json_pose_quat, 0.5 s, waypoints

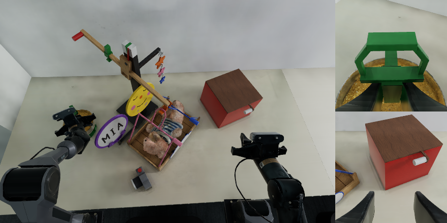R 219 -304 278, 84 -6 -54, -6 -100 1, 40. L 413 370 126, 74 38 -55, 46 -89 0, 16. Camera -3 4 895, 48 -5 -88, -7 -100 2
{"right": {"position": [0.219, -0.304, 0.278], "rotation": [0.019, 0.877, -0.024, 0.479], "gripper": 0.040}, "left": {"position": [0.413, 0.370, 0.126], "rotation": [0.113, -0.856, -0.206, -0.460], "gripper": 0.016}}

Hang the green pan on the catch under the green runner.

{"right": {"position": [0.219, -0.305, 0.278], "gripper": 0.041}, "left": {"position": [0.458, 0.330, 0.215], "rotation": [0.039, -0.865, -0.065, -0.497], "gripper": 0.000}}
